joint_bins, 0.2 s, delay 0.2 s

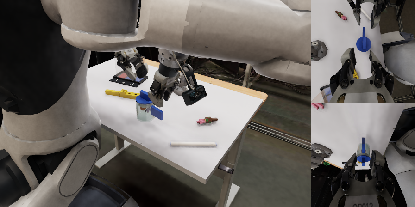R joints -9 -21 -12 -133 161 13 -65, 270 -156 102, 4 25 -97, -99 15 0, 38. L joints 36 -54 -13 -108 25 -31 -45, 297 -43 140, -15 -70 -70, -99 11 10, 39. Camera -253 -539 490, 67 52 -53, 61 -79 0

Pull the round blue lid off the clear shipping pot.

128 129 128 128 127 128 128 80 128 127 130 125 139 128 129 78
